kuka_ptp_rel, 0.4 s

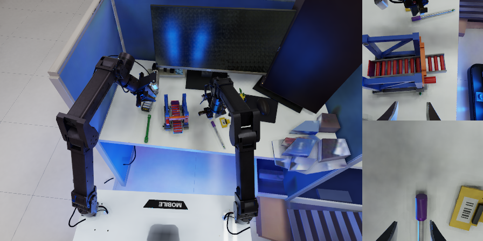R joints 11 130 112 -67 -2 -10, 449 -203 61, 5 2 -100, 36 -93 0, 27. L joints -16 117 123 -75 40 66, 411 76 243, 6 -68 -73, -100 -5 -4, 24. Camera -171 -44 946, 56 0 -83, 4 -100 3

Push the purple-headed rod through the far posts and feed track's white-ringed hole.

R: PTP_REL {A1 0.04, A2 -0.31, A3 -0.49, A4 0.49, A5 0.03, A6 0.01}
L: GRIP(24.0)
